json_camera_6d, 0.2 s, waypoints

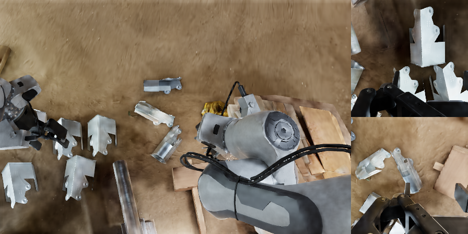R 75 84 863, -31 18 93, 40 92 -4, 63. L -328 80 864, 32 57 76, -94 10 33, 88. Camera 975, 0 -43 -90
{"right": {"position": [0.075, 0.084, 0.863], "rotation": [0.864, -0.359, 0.353, 0.398, 0.916, -0.044], "gripper": 0.063}, "left": {"position": [-0.328, 0.080, 0.864], "rotation": [-0.114, 0.816, -0.567, -0.940, 0.096, 0.327], "gripper": 0.088}}

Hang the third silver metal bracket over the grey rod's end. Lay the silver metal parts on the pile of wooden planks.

{"right": {"position": [0.052, 0.070, 0.886], "rotation": [0.786, -0.519, 0.337, 0.552, 0.834, -0.005], "gripper": 0.064}, "left": {"position": [-0.330, 0.081, 0.879], "rotation": [-0.137, 0.779, -0.611, -0.927, 0.116, 0.356], "gripper": 0.088}}
